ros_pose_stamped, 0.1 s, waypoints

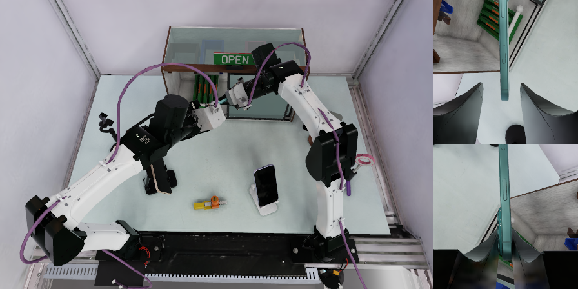R 406 15 251, -13 90 -42, 65 39 65, 12. L 330 106 275, 78 -39 -49, -63 -41 -66, 40. Camera -169 6 955, 51 2 -86, 2 -100 -2
right_pose: {position: {x: 0.4064, y: 0.0151, z: 0.2506}, orientation: {x: -0.262, y: -0.800, z: -0.485, w: 0.238}}
right_gripper: {position: 0.0118}
left_pose: {position: {x: 0.3296, y: 0.1061, z: 0.2746}, orientation: {x: -0.680, y: 0.534, z: -0.492, w: 0.102}}
left_gripper: {position: 0.0401}

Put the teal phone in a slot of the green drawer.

right_pose: {position: {x: 0.4064, y: 0.0151, z: 0.2506}, orientation: {x: -0.258, y: -0.800, z: -0.487, w: 0.237}}
right_gripper: {position: 0.0000}
left_pose: {position: {x: 0.3402, y: 0.1007, z: 0.2648}, orientation: {x: -0.687, y: 0.529, z: -0.487, w: 0.104}}
left_gripper: {position: 0.0403}
